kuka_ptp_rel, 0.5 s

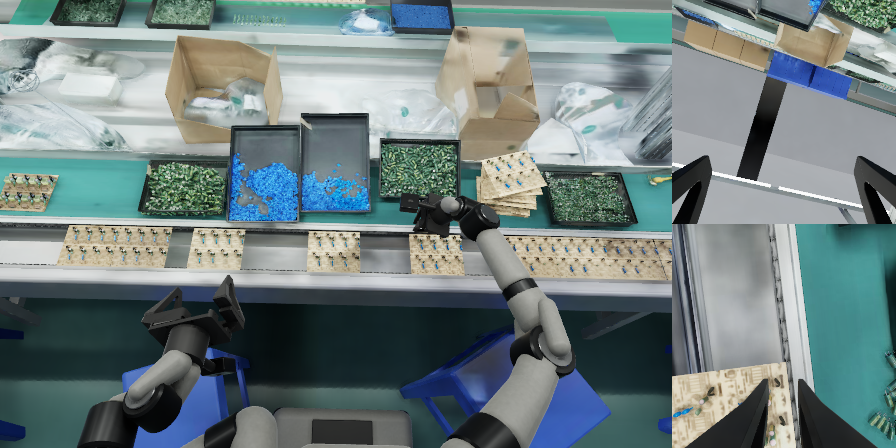R joints -62 39 -49 -73 10 20 -71, 578 -168 49, 10 42 -90, 99 -12 5, 19. L joints 32 75 126 -135 21 -46 -84, 277 255 380, 93 3 -37, -15 94 -30, 89. Camera 42 46 1064, 47 0 -88, 3 -100 2

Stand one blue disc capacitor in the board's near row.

R: PTP_REL {A1 2.91, A2 -2.77, A3 3.63, A4 -7.82, A5 12.93, A6 16.63, A7 22.57}
R: GRIP(19.4)
L: GRIP(89.3)
